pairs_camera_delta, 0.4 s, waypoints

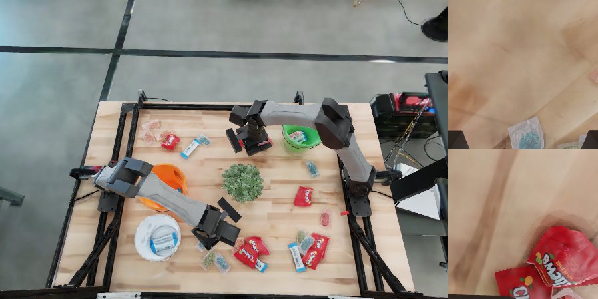R 154 -33 1141, 1 43 90, -39 -83 40, 72. L -78 327 980, 0 42 91, 69 66 -30, 39. Camera 1045, -1 -41 -91

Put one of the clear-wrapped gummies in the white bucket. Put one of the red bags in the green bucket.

R: position x=+4 y=+5 z=+15 rotation rx=+0.0 ry=+1.4 rz=+1.0 grip=+1 | L: position x=-4 y=+5 z=+15 rotation rx=+0.9 ry=-0.5 rz=+0.5 grip=+1
